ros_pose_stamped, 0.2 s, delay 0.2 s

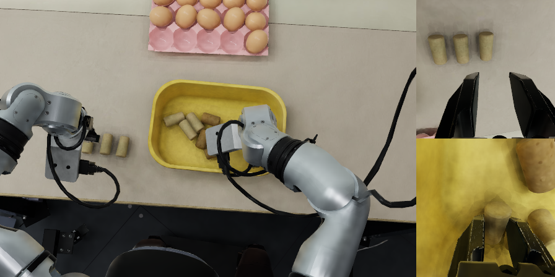R 306 -96 17, 0 -11 -99, 97 24 -2, 20. L 272 224 90, 7 12 -99, 1 99 12, 28. Camera 85 -27 904, 25 3 -97, 13 -99 0
right_pose: {position: {x: 0.3063, y: -0.0964, z: 0.0171}, orientation: {x: 0.615, y: 0.786, z: -0.044, w: 0.036}}
right_gripper: {position: 0.0197}
left_pose: {position: {x: 0.2717, y: 0.2243, z: 0.0902}, orientation: {x: 0.005, y: 0.997, z: 0.061, w: 0.037}}
left_gripper: {position: 0.0278}

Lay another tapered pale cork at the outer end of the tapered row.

right_pose: {position: {x: 0.3050, y: -0.0920, z: 0.0759}, orientation: {x: 0.529, y: 0.846, z: -0.041, w: 0.055}}
right_gripper: {position: 0.0073}
left_pose: {position: {x: 0.2715, y: 0.2241, z: 0.0900}, orientation: {x: 0.005, y: 0.997, z: 0.061, w: 0.037}}
left_gripper: {position: 0.0285}
